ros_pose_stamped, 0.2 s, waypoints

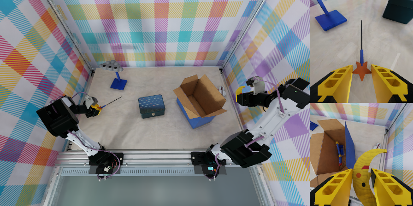R 252 -432 294, 66 22 -72, 28 -96 -3, 39. L 325 407 49, 43 -62 -66, -80 -59 4, 39. Camera -109 0 850, 51 1 -86, 0 -100 -2
right_pose: {position: {x: 0.2521, y: -0.4315, z: 0.2944}, orientation: {x: -0.918, y: -0.125, z: -0.370, w: 0.067}}
right_gripper: {position: 0.0390}
left_pose: {position: {x: 0.3250, y: 0.4066, z: 0.0493}, orientation: {x: 0.817, y: -0.404, z: 0.359, w: 0.200}}
left_gripper: {position: 0.0392}

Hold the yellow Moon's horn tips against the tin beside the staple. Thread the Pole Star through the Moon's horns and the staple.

right_pose: {position: {x: 0.2442, y: -0.3739, z: 0.3117}, orientation: {x: -0.899, y: -0.183, z: -0.388, w: 0.086}}
right_gripper: {position: 0.0000}
left_pose: {position: {x: 0.3136, y: 0.3906, z: 0.0622}, orientation: {x: 0.801, y: -0.430, z: 0.367, w: 0.199}}
left_gripper: {position: 0.0000}
